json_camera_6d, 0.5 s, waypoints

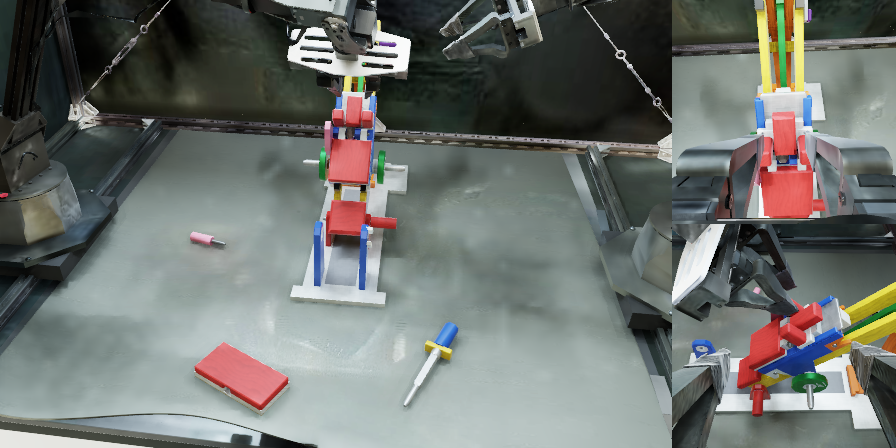R 149 -240 844, -91 26 31, 10 -58 81, 66. L 24 -188 903, 9 18 98, 99 11 -12, 30. Camera 587, 0 -83 -56
{"right": {"position": [0.149, -0.240, 0.844], "rotation": [-0.391, -0.771, -0.503, 0.104, -0.580, 0.808], "gripper": 0.066}, "left": {"position": [0.024, -0.188, 0.903], "rotation": [0.130, -0.977, 0.171, 0.987, 0.111, -0.116], "gripper": 0.030}}

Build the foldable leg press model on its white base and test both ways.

{"right": {"position": [0.149, -0.240, 0.844], "rotation": [-0.391, -0.771, -0.503, 0.104, -0.580, 0.808], "gripper": 0.066}, "left": {"position": [0.017, -0.146, 0.827], "rotation": [0.532, -0.817, 0.221, 0.836, 0.466, -0.290], "gripper": 0.067}}
